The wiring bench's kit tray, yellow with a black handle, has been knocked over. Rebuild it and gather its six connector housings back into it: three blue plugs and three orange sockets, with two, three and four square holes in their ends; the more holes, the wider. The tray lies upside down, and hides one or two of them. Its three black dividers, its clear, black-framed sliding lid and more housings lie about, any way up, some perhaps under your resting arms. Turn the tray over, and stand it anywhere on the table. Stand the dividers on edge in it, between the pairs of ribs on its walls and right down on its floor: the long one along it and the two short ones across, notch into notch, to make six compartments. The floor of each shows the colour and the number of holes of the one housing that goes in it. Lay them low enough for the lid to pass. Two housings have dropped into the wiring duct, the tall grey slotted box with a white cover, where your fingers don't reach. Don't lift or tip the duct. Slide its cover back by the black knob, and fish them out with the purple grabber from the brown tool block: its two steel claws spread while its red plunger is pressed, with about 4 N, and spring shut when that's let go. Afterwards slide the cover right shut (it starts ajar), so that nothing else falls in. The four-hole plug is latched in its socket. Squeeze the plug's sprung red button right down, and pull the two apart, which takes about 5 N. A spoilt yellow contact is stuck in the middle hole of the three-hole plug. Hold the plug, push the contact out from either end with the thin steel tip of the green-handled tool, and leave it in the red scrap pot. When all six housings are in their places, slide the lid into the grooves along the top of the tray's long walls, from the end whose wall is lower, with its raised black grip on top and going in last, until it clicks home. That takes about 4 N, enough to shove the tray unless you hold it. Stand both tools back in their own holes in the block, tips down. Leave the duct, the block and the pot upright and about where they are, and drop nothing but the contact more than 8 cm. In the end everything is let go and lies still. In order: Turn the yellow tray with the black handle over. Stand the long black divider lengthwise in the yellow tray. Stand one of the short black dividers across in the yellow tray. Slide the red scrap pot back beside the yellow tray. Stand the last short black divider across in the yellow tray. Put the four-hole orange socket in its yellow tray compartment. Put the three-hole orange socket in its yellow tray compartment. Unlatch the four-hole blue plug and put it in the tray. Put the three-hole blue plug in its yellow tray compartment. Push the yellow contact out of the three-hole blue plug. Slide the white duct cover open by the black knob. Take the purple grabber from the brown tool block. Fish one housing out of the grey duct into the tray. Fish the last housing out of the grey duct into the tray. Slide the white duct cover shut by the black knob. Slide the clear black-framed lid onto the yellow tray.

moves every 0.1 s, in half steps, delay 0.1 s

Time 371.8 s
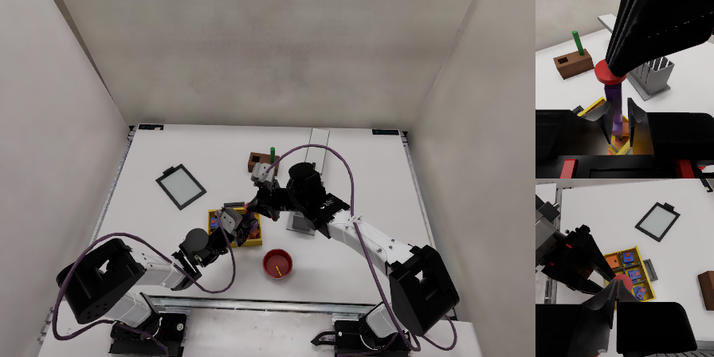C556 R484686355407530521522500597000 L486702357567500574574502433018

R511592497480506486500 L507442504517500480490
R516604493475506480500 L508424502523500474490
R522614487471508478500 L510406503526500469490
R523612486468508476500 L511400504529502468490
R525614482466508475500 L512394503529502468490
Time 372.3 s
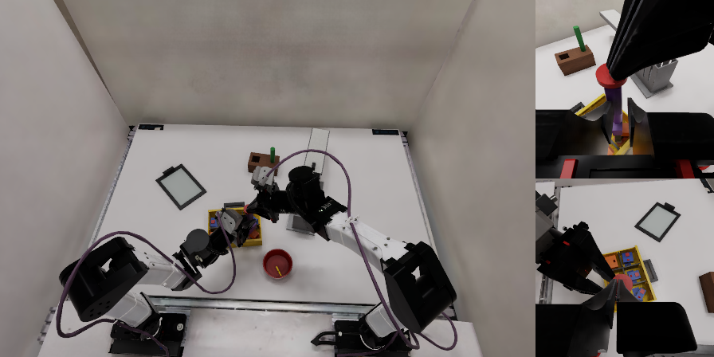C556 R483689355407529521522499598000 L486704357566502575575502434018

R525608482464508474500 L512392503529502468490
R526604480463508473500 L512390503527502470490
R526594480463508473500 L512382503526502469490
R526586480463508473500 L511376502525502471490
R525570482463508473500 L511366502524502472490
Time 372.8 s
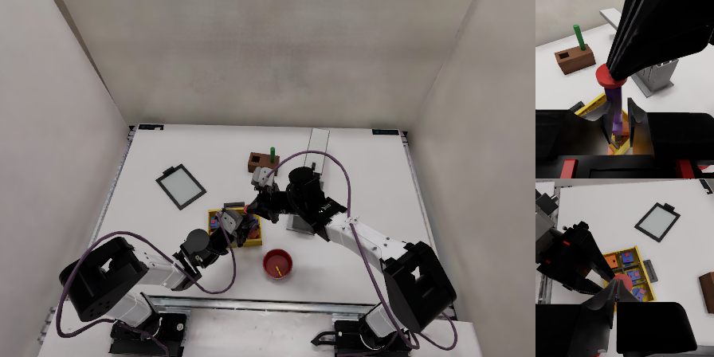C556 R483689355407529521522499598000 L486704357566503575575502434018

R525556482464508474500 L511354504525502471490
R523522488470508477500 L511364504521502477490
R522492495475508480500 L514378508514502485490
R519444500480508486500 L512392507508502491490
R517404503487508490500 L510410506501502498490
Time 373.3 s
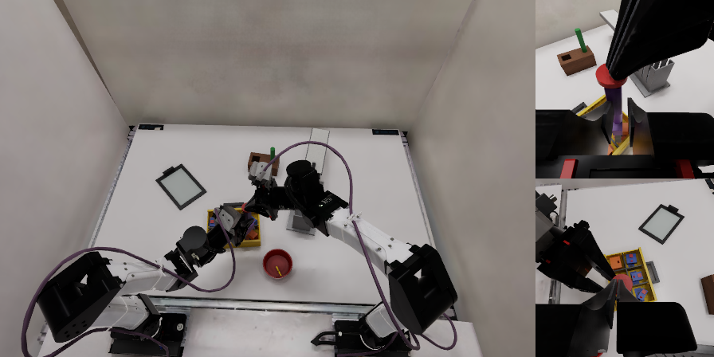C556 R482682354407531518520502598000 L485697356566504575575502434018

R514376508496508495500 L510416503
R513360513503510499500 L511422502499504502490
R527406533504524500514 L478456517498496503490
R542458554504538498507 L451486536497488505490
R569522579497560493509 L434506575495478504490
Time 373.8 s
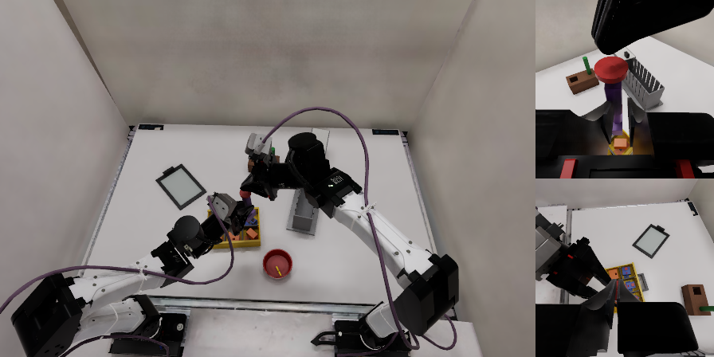C556 R482659356407528522523498597005 L485680357566497575575501434018

R590550599493578491500 L429512611495468504490
R604554610496588495509 L455516629495468504490
R608542616503594499507 L479508639496470502490
R610528620509596505512 L498490627501476498490
R613522619512598507508 L498480616505476496490
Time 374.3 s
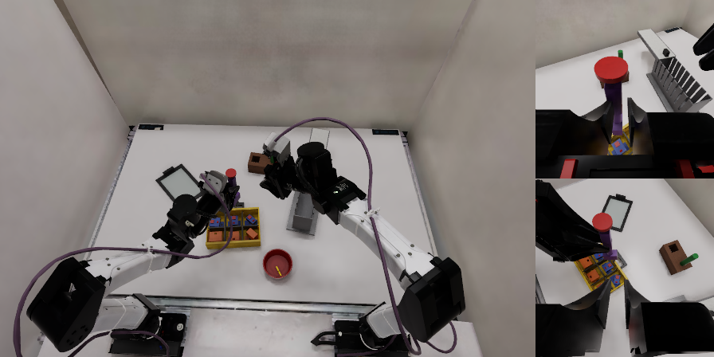C556 R497673369425539554559500581016 L474685377550504587587502450018

R614520620514598511512 L498478620507472497490
R615518618516598512507 L501482631505470496490
R615524618518598513510 L507490647503466499490
R618538618518598513506 L509498652501466498490
R619550613518598513500 L525500645500468500490
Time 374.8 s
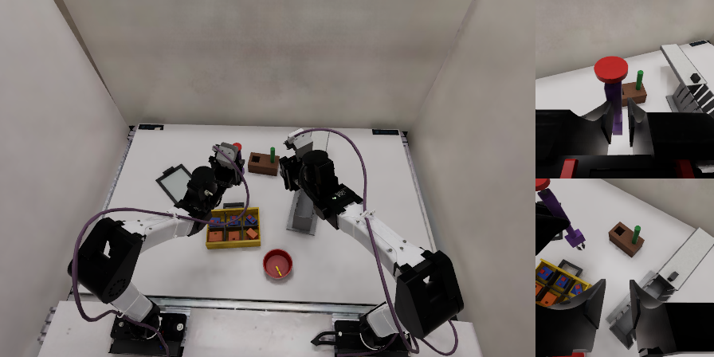C556 R514682385461536585590497543031 L477684400537503593593502463018

R622550608520598514500 L539508638497472501490
R618542603522594513500 L547514624497476501490
R614538597525590513500 L551518613497480501490
R594530580522572511500 L535542574495486501490
R574514568520558510500 L523560539493492503490
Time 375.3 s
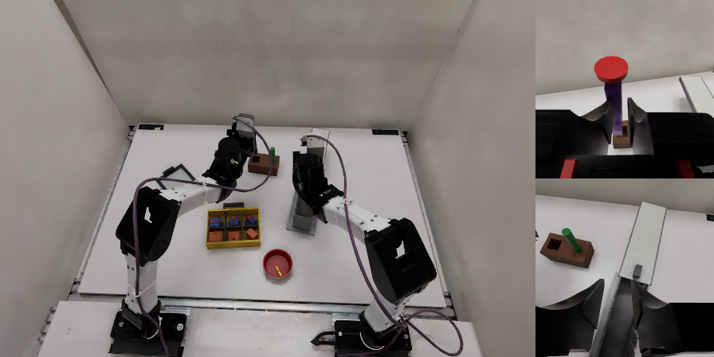C556 R531700401505534594600495496033 L486682426523498597597501477018

R549482550520540510500 L509556512491496504490
R532460540522528511500 L505538508493498503490
R525456529520520510500 L503522507
R522462525516516508500 L502518504
R522468522514514508500 L502518504
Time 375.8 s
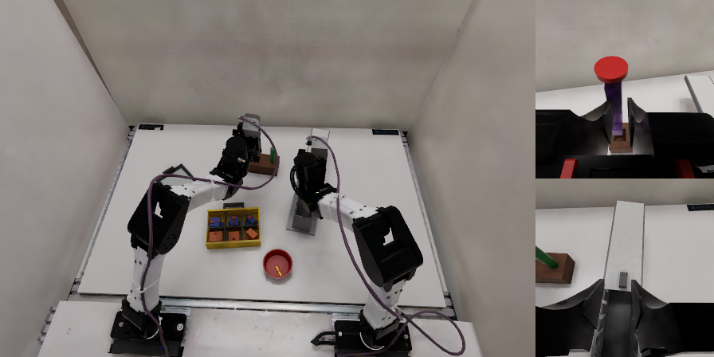C556 R536703405519531593598496482033 L487688428521500598598501479018

R520470521512514507500 L501518505
R519474519510512506500 L504516505
R512486512507508504500 L502514504
R504500505 L502504504
R500508500 L502494501
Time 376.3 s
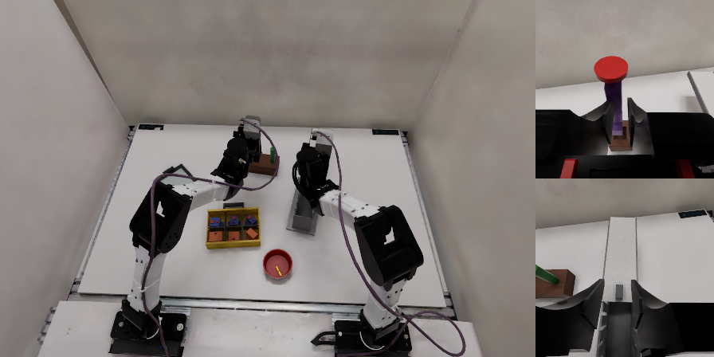C556 R538698408524525594597501475033 L487691429521502598598502479018

R498508499 L502490501
L502492501
L502494501
hold
hold
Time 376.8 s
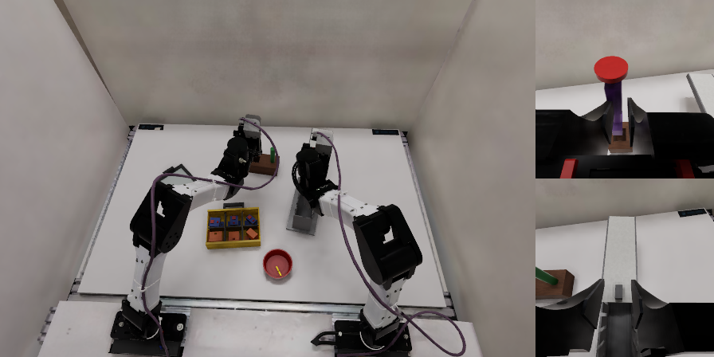C556 R538699408524526594597501475033 L488690429520501598598501480018

hold
hold
hold
hold
hold
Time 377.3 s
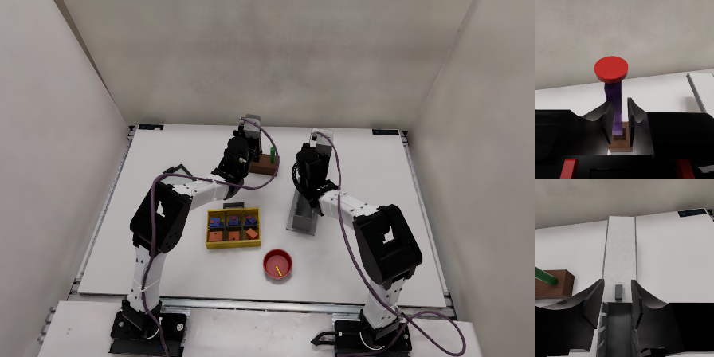C556 R538699408524526594597501475033 L488690429520502598598502479018

hold
R498514499501500498500 L501506498
R500528500503502499500 L499514497
R500542500 L498522499
R503560499 L498530499
R506570494 L496540502
R505564491497502498500 L492546505
R504544493 L493540503
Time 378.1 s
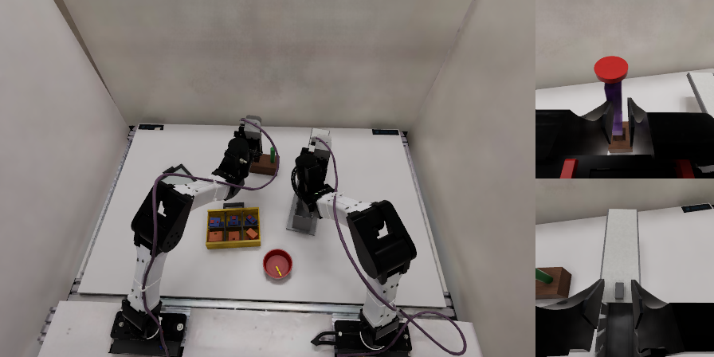C556 R538706409524526594597501475033 L488691429521502598598501479018

R503524495 L492542502
R503514495 L490542501501500498490
R502514492 L488540500
R504516493 L489546498
R505518491 L489548496
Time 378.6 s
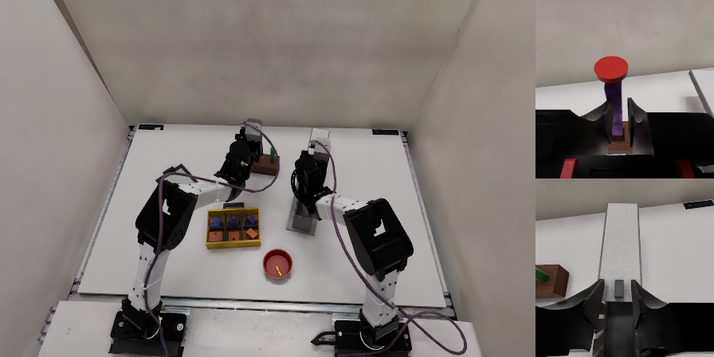C556 R538708409524525594597501475033 L488694430521501598598501479018

R505518491 L489552496
R502518492 L489558496
R503512495 L489566496493500503490
R504504498 L489566496492500505490
L487566494491500507490
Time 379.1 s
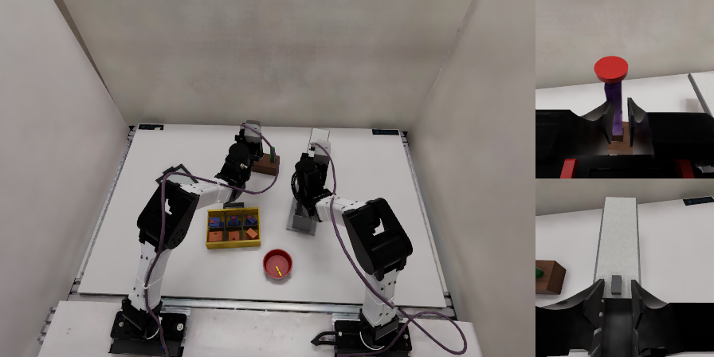C556 R539711408525526593597500474033 L489695430520497598598500480018

L487564494490500505490
L487562494490500505490
L487562494490500505490
L488562493490500505490
L491556495491500507490
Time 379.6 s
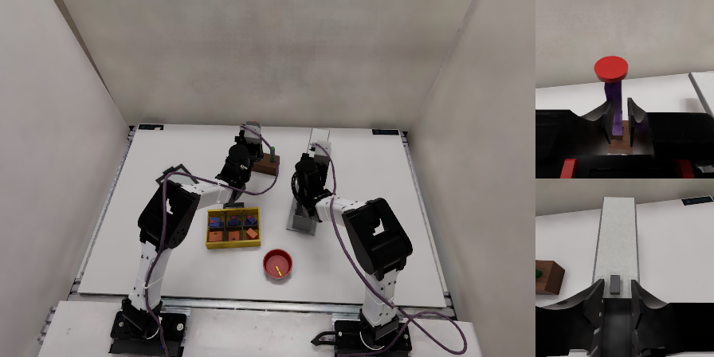C556 R539711408525526593597500474033 L488697430520498598598500480018

L495532497495502504490
hold
hold
hold
hold
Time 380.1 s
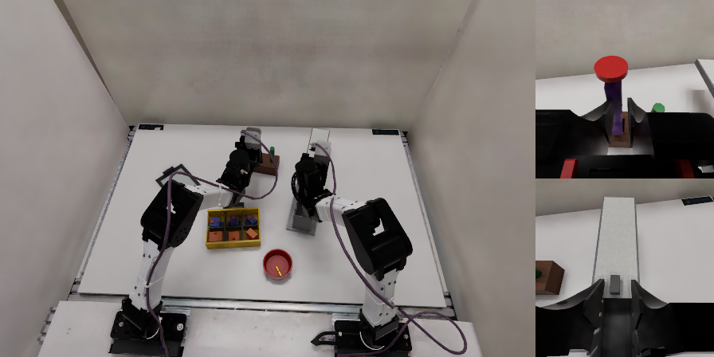C556 R539711408525526593597500474033 L488703429521501598598500479018

R500498500500500500467 L498500499498500503521
R500498500500500500467 L498500499498500503521
R500498500500500500477 L498502499498500503520
R500498500501500498489 L497494501
R500498500501500498489 L499486502
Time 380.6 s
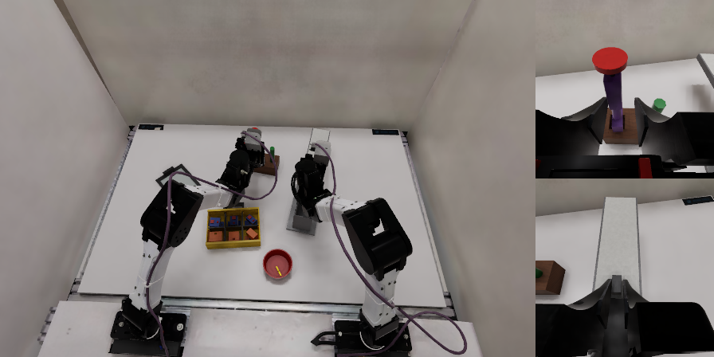C556 R539711408525526593597500474012 L488705429522503598598501478037

R500498500501500498489 L498484503
L498484503
L499484502
L499484502
L499484502
L499484502
L499486502
L499486502
L499486502
L501486503
L501486503
L502486501
L502486501
L502488501
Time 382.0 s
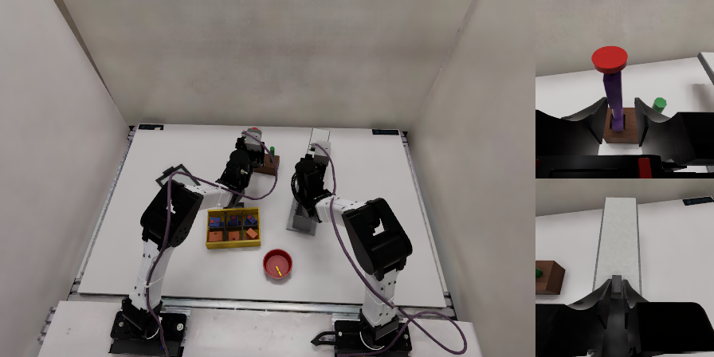C556 R539711408525526593597500474012 L488705429522503598598502478038

L502490501
L501494503
L501496503
L502496501
L502496501
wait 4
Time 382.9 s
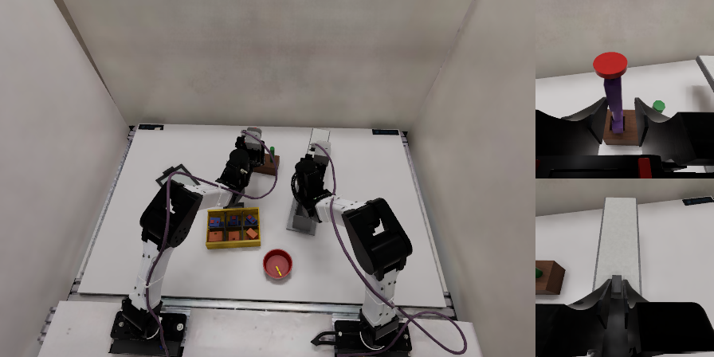C556 R539711408525526593597500474012 L488703429522502598598502478038

hold
R496498476
R489498452502502501490
R485498428
R482500414
R481500411
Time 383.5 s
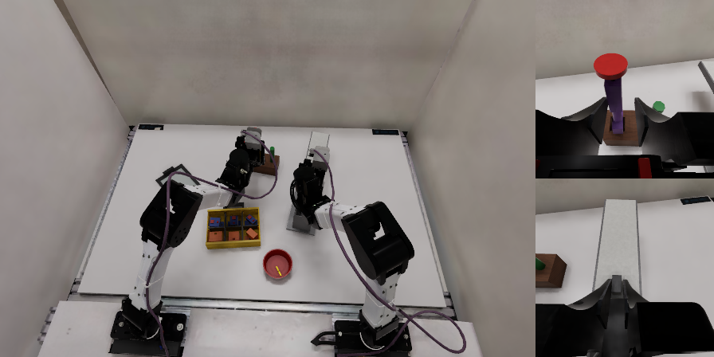C556 R537711402525523594597500474012 L488703429522502598598502478038

R483502413496504502490
R484502411495504504490
R484502411493504503490
R485504409493504503490
R483504408493504503490
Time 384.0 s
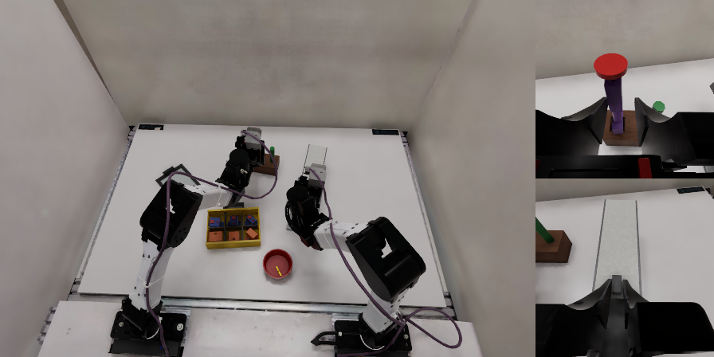C556 R533711387525523594597500474012 L488703429522502598598502478038

R485504412493504503490
R486504422493504503490
R491504434496502502490
R492502444
R493502454
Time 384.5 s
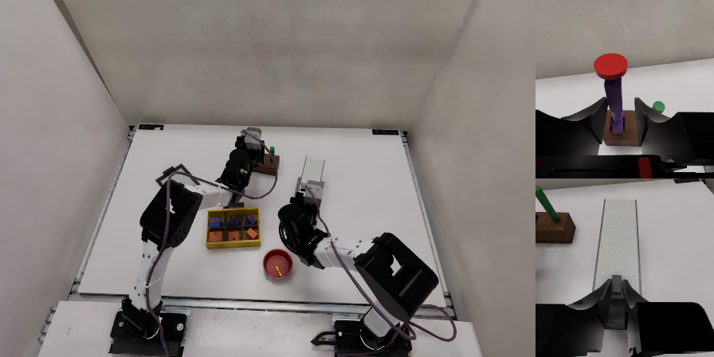C556 R530711373526524594597499474012 L488703429522502598598502478038

R495502462
R496502467
R497502470
R497502470
R497502470496500502490
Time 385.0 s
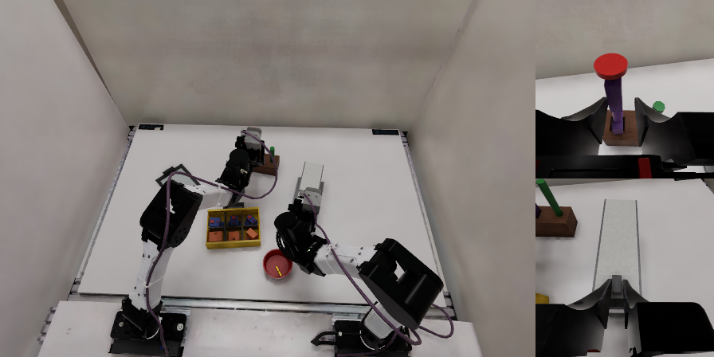C556 R528711368526524594597499474012 L488703429522502598598502478038

R495502469
R496500472
R497500477
R499500483
R499500486
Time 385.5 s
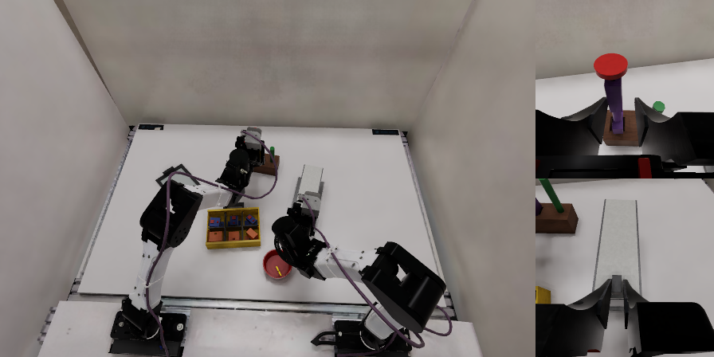C556 R527711366526524594596499474012 L488703429522502598598502478038

R498500487
R500500488
R500500493
R499500495
hold
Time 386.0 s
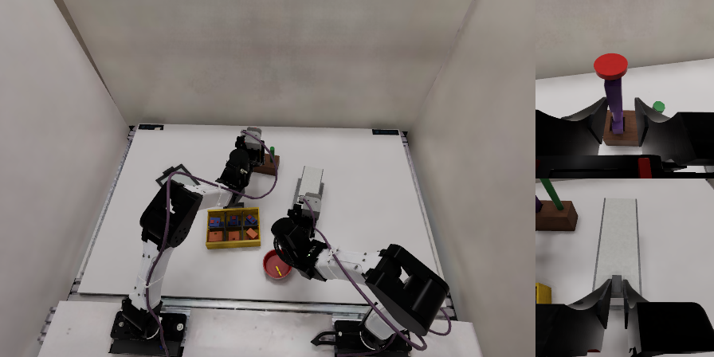C556 R527711364525525593596500474012 L488703429522502598598502478038

hold
hold
R499500502500500500523
R499500502500500500523
R499500502500500500522
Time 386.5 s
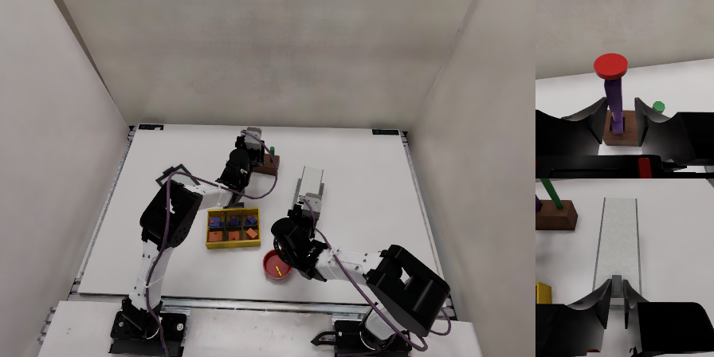C556 R528710364526525593596500474022 L488703429522502598598502478038

R498506503
R498508503
R498508503
R498508503
R498508503
R496508502
R496508502
R495508501
R495504501
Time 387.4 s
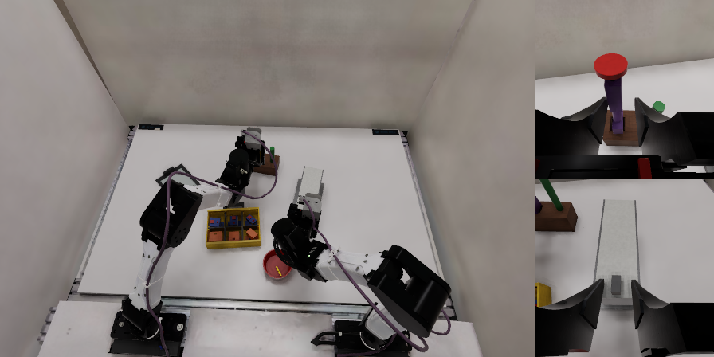C556 R528710364526525593596499473034 L488703429522502598598502478038

R496502502
hold
hold
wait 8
R499478506 L502482485502498497500
R497460510502502504500 L503464472506496494500
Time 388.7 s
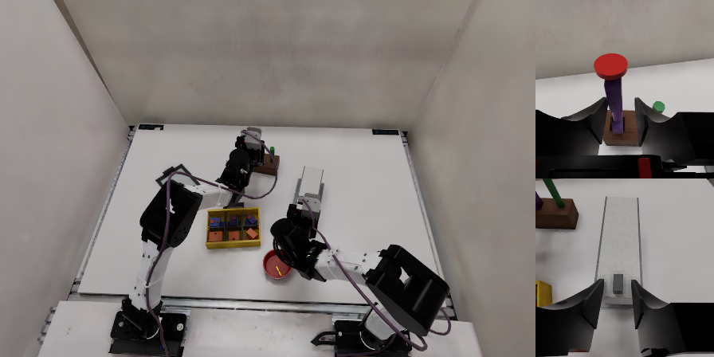C556 R527711364525525593597499474034 L488703429521502598598502479038

R497436510504502505500 L495472446503498499500
R501422503504502505500 L486484422500502504500
R505440496 L462514431487508525500
R509464493 L437540453477512542500
R512494491496500495500 L404562477464516560500
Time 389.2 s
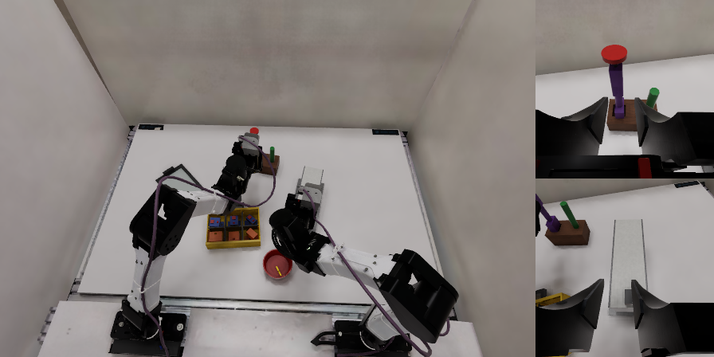C556 R524699367524522594596506474034 L485700420521503598598504478038

R513506489494500494500 L378586485451522571500
R512504491496500495500 L359598485440528573500
R511502490 L358606475433534569500
R510502492 L365606468429540560500
R509500493 L375594467429544548500
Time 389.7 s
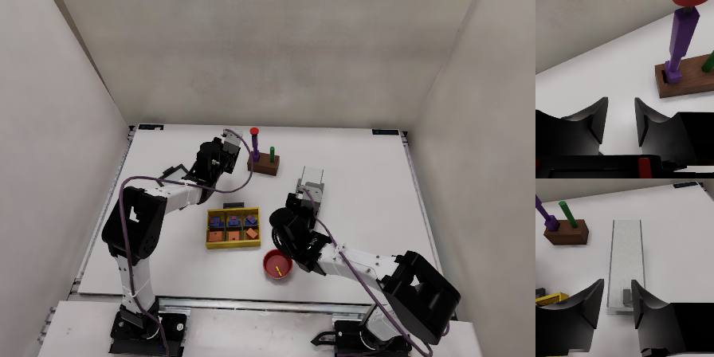C556 R525699366524523594596504474034 L460708421522535591589530467038

R506502494 L380576470431548533495
R505508496 L380568470433548523495
R504510498 L382576467434550509500
R504508498 L385598459428550499500
R501504498 L388614454428546487500
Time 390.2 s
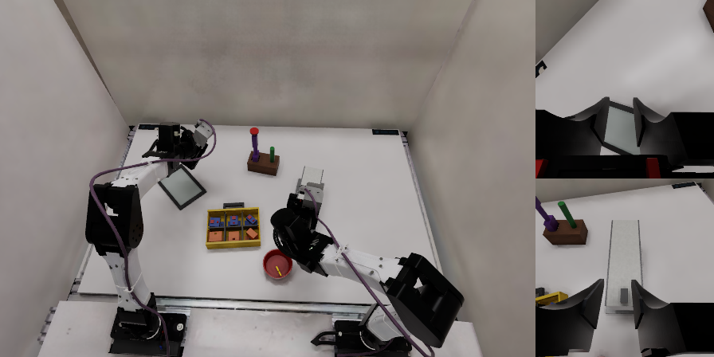C556 R526699365525523594596504474034 L432713424528563572576532443033

L391608453433544476500
L402588465448532474500
L415570479463524473500
L461552472472518476500
L502538466479516480500
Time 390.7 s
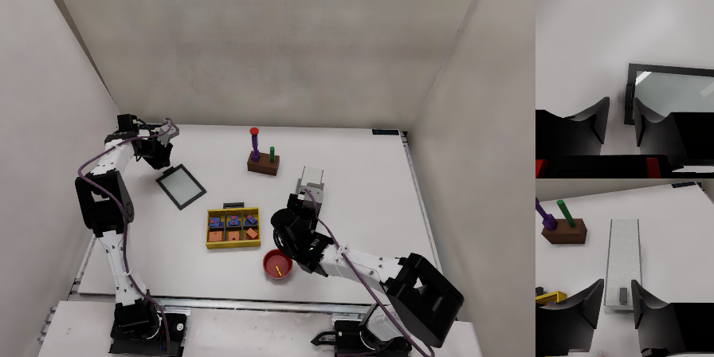C556 R526699365525524594596504474034 L403724427539576552570512429033

L529532459480516483500
L538526467484514484500
L535524472485512486500
L531524476488510488500
L526522480490508489500
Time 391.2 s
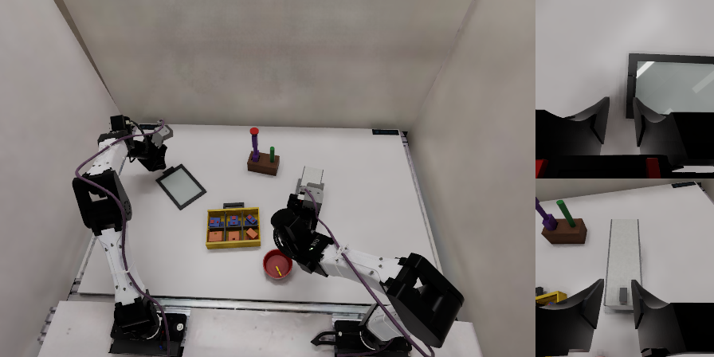C556 R526699365525524594596504474034 L402726425544577547567506426033

L518520485491506492500
L511514490494502494500
L503508495
hold
L496496502
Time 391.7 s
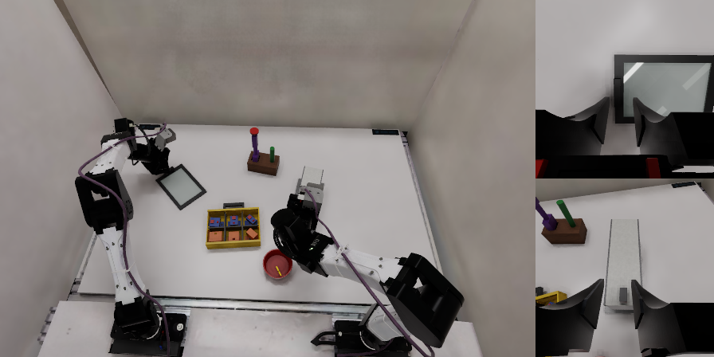C556 R526699365525524594596504474034 L405729422549577541565499424033

L496496502
L496496502
L496496502
L496496502
L497496501
L497498501
L497498501
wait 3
L498496499
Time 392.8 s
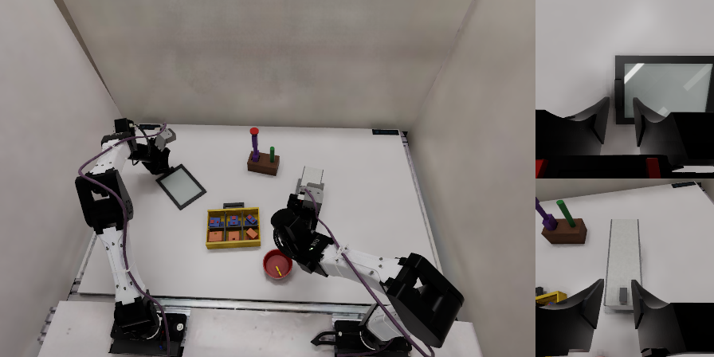C556 R526699365525524594596504474034 L405730423549576542565500424033

L497494501
L497492501
L497492501
L503504502
L507512504503502499500
L509518505
L509516505
L509516505
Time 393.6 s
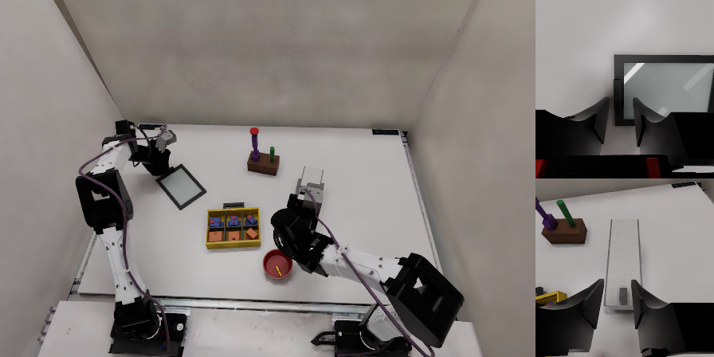C556 R526699365525524594596504474034 L406731422549576542565500424033

L508520502
L508526498
L509528496
L510524499498502499500
L509516501
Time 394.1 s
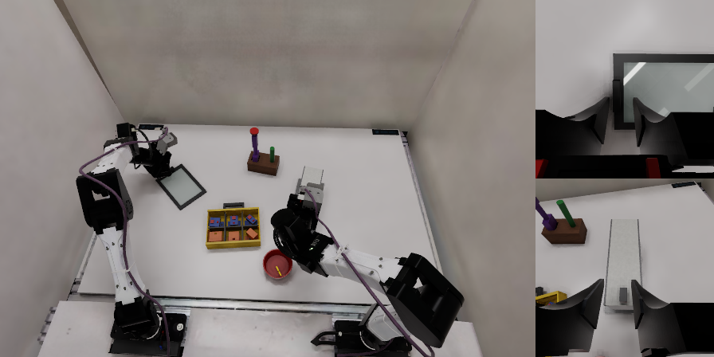C556 R526699365525524594596504474034 L406734422549576542565500424033

L508510502
L508510502
L509510501
L509510501
L509510501
L506510501
L503510499
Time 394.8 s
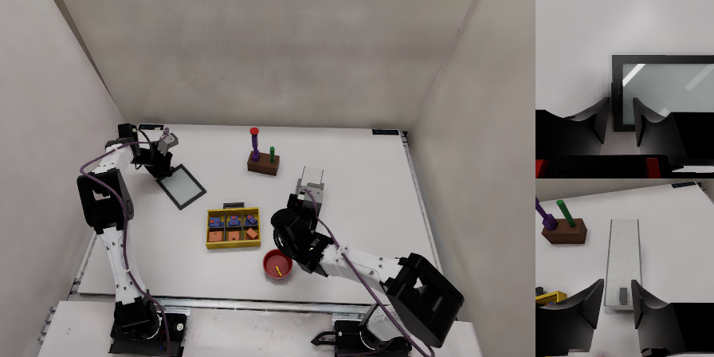C556 R526699365525524594596504474034 L406734422549576542565501424033

L500510500
L498510499
L498510499
L500510500
L500508500
L500504500
hold
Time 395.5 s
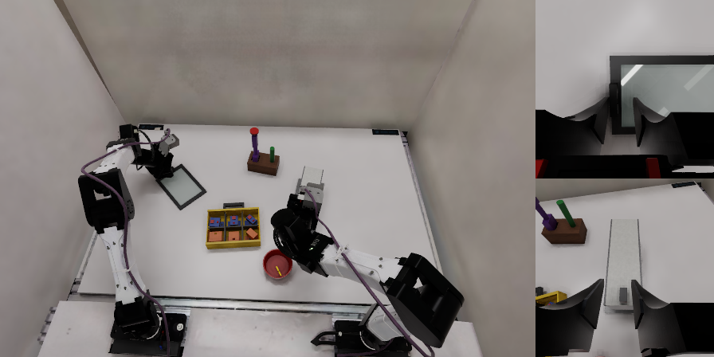C556 R526699365525524594596504474034 L407736422550576541564500424033

L499496502
L499496502
L499496502
L499496502
L499496502
L499496502
L499496502
L499496502
L499496502
L499496502
L499496502500500500467
L499496502500500500467
L499496502500500500479
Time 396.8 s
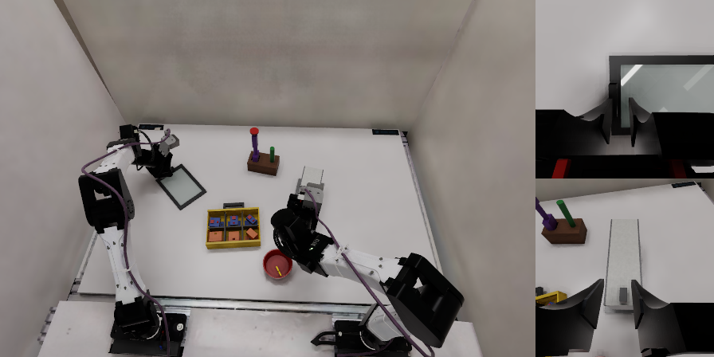C556 R526699365525524594596504474034 L407736422550576541564499423016

L500498500500500500491
L500498500500500500491
L500498500500500500491
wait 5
R478498498490488497500 L501476498
R456498495483474494500 L500450496
R428500496477458496485 L499426497502498501491
R403498498474448496485 L498410499
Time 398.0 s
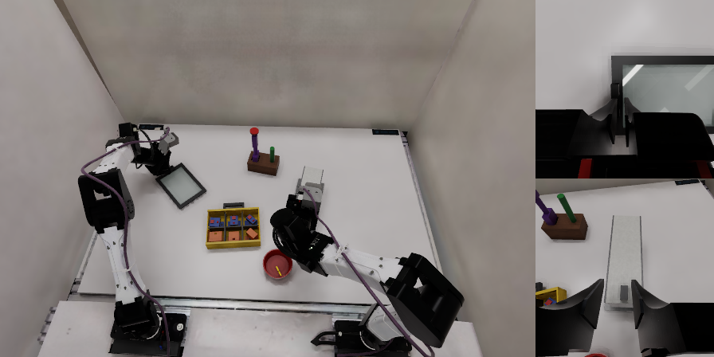C556 R524700365521527594597501478033 L407733423550576542564500423010

R403502498478448498476 L496406491506488501491
R407510495480452498486 L490398485511478502491
R409524496480452498484 L490416447511456502491
R404532496482450499495 L487436417511440502491
R398552499484448500500 L486460384508426502491
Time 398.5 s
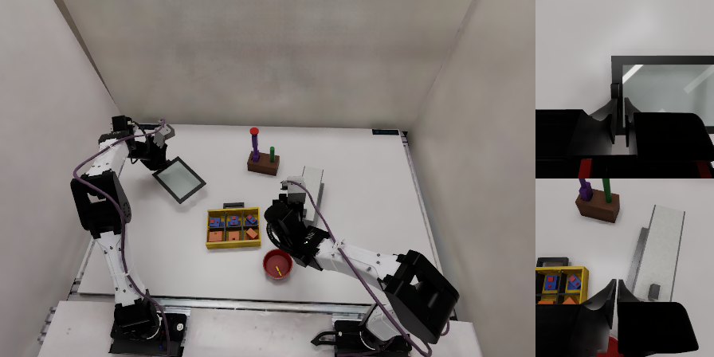C556 R511703365498539592600500502000 L407722418547575546571499430010

R395570500486448503500 L481468381508418502491
R409578504491458504500 L477474379510414503491
R425580504494466506500 L478478377507412504491
R447560503499478506500 L481484372507412504491
R463546499503486507500 L483488366504412505491
